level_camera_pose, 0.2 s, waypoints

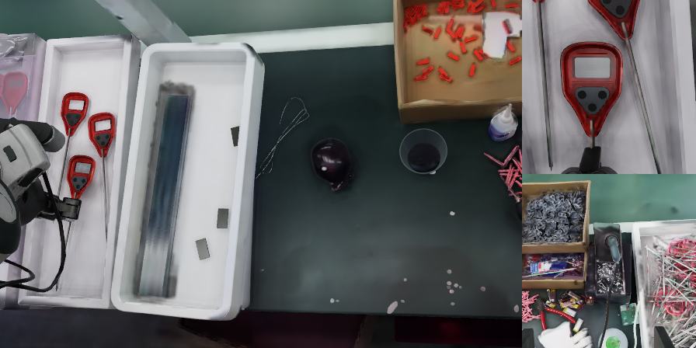R 423 582 77, 2 87 49, 100 2 -6, 89. L -516 870 149, 3 100 -2, 98 -3 -17, 3. Camera 985, -25 95 21, 97 25 0
R606645269502587549600502494089 L371718287503600498598497483003

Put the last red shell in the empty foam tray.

L370720288500600500599500483000
